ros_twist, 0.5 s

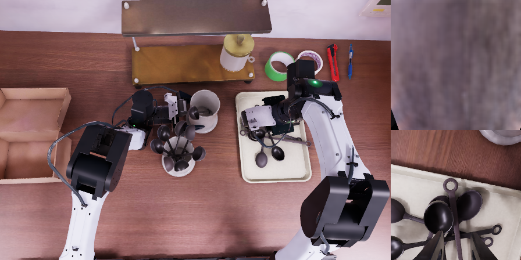R 403 -231 111, 6 27 -96, 97 23 13, 25. L 451 -55 49, 9 -99 -6, -100 -9 0, 84. Camera 150 2 864, 29 -5 -96, -1 -100 5

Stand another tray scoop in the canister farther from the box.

right_twist: {linear: {x: -0.005, y: -0.050, z: -0.021}, angular: {x: -0.43, y: 0.04, z: 0.02}}
right_gripper: {position: 0.024}
left_twist: {linear: {x: 0.000, y: 0.000, z: 0.000}, angular: {x: 0.00, y: 0.00, z: 0.00}}
left_gripper: {position: 0.070}
